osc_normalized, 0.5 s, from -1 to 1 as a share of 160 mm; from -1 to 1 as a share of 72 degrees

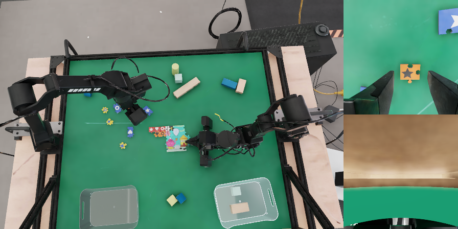R -25 -73 10, 10 90 -43, -99 12 0, 0. L 120 155 25, 0 0 -100, -81 -59 0, 35. Camera -204 -12 971, 29 0 -96, -5 -100 -1

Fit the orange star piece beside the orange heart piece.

[0.002, 0.000, 0.002, 0.000, 0.000, 0.000, 1.00, -0.004, 0.009, -0.067, 0.003, -0.002, 0.002, 0.12]
